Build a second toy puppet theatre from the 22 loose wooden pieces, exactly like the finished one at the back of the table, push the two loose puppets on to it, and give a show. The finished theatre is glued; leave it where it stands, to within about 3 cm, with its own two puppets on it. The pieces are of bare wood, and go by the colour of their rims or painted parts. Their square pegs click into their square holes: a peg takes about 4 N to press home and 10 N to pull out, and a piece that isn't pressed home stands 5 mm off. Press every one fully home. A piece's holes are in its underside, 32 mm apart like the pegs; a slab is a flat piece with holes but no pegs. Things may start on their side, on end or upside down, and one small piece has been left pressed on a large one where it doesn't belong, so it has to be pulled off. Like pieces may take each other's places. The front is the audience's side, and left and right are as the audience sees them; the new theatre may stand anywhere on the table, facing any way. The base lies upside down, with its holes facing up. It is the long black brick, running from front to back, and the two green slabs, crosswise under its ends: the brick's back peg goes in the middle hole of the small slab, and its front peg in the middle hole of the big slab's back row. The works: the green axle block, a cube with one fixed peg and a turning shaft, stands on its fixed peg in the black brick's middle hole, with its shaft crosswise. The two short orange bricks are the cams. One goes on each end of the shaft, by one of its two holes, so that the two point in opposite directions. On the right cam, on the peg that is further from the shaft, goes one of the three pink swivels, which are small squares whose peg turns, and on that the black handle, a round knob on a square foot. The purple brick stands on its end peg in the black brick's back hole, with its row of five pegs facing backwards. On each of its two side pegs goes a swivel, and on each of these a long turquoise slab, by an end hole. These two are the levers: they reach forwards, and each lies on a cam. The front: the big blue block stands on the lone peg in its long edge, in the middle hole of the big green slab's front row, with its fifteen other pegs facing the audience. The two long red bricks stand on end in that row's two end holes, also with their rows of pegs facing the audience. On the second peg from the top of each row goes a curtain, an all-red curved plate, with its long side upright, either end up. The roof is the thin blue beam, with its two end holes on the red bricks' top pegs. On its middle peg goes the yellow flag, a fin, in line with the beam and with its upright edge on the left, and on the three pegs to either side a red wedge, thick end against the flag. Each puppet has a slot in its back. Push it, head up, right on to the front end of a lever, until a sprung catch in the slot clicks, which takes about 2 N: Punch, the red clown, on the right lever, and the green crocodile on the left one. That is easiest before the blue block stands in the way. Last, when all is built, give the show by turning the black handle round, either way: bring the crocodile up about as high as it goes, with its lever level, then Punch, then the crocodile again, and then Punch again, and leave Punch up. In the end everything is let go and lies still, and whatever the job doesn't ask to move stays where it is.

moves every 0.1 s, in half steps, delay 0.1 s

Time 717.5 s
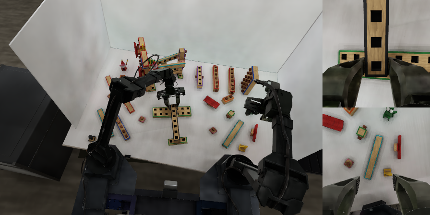C560 R601687345506598517407500538055 L517731380521589459402520492031

R503512503497502503500 L486512495495498503490
R503512503495502503500 L486512491495500503490
R503512503495504503500 L488512491494500501490
R505512503497504503500 L488512493494498501490
R505512503 L488512491494498501490
R503512503497502503500 L488512493494498501490
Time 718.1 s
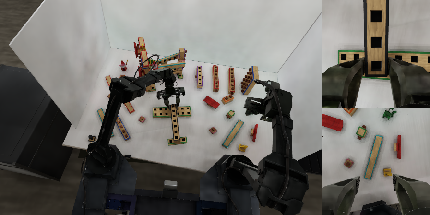C560 R601687345506598517407500538055 L517731380521589459402520492031

R503512503495502505500 L488512491494498501490
R505510505 L486512493494498501490
R505512503497504503500 L488512493494498501490
R505512503497504503500 L488512491493498504490
R505512503 L487514489493498504490
R505512503 L488512493494500501490
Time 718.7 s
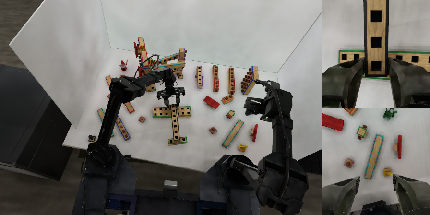C560 R601687345506598517407499538055 L517731380521589459402520492031

R503512503 L488514493494498501490
R505510503 L488512491494498501490
R503512503497502503500 L488512493494498501490
R505512503497504503500 L489512490494498501490
R503512503497504503500 L488514491492498502490
R505512503497504503500 L488516491492500502490
R505512503495502503500 L486520491493500504490
R505512505 L486522491493500504490
R505512503497502503500 L486522491492500502490
